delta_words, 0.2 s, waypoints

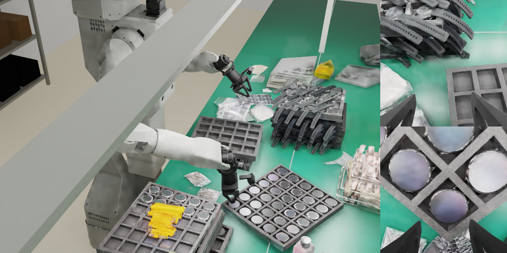R 177 1266 1324, 18 98 -2, -6 -1 -100, 52. L 298 1092 1904, 68 69 -24, -34 1 -94, 59. Base. Camera 1337, 0 56 83, 100 0 0

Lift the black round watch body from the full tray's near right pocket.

R right 7 up 6 near 10 tipnear 1 open 1 L right 0 open 1 B500500500
